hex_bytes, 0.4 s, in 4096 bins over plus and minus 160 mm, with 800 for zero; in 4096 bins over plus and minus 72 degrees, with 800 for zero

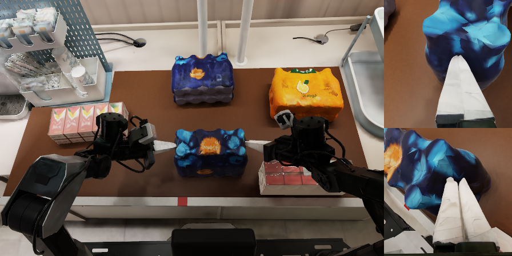R 123 736 342, -70 53 47, 71 53 47, 0. L -103 738 341, 85 45 26, 26 5 -96, 0. Camera 908, -5 88 47, 100 6 0

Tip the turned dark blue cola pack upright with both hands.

87783C67F7C781D832FFF8737EA67A83F7F87DBFFF
